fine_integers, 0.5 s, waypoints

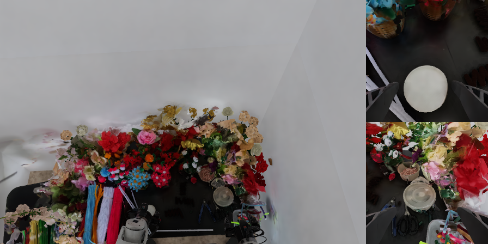R 255 -213 173, 81 9 -58, 14 -99 3, 82. L 319 191 54, 51 -15 -85, -26 -96 1, 73. Camera 28 1 1495, 47 0 -88, -5 -100 -2
25461,-21264,17273,-27507,-2096,-14240,8240,31880,19090,5410,29185,-3854,8335,7325

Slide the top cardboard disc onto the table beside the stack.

25461,-21264,17273,-27507,-2096,-14240,8240,31974,18955,5231,29119,-3826,8331,4920
